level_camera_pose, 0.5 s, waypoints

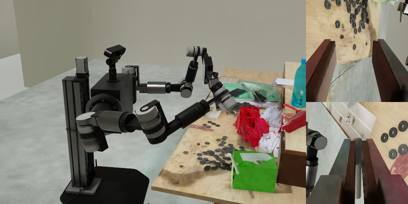R 327 586 1650, 20 48 85, 20 83 -52, 4. L 323 583 1875, 2 45 -89, -7 -89 -45, 23. Base. Head -18 22. Camera 802, 0 34 94, 100 0 0
R582646663520548585520583448004 L581646719502545411493411455023 B500500500 E500500

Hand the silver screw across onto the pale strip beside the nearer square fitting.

R583632676524524594506596474000 L578632703510513401500401487023 E501500
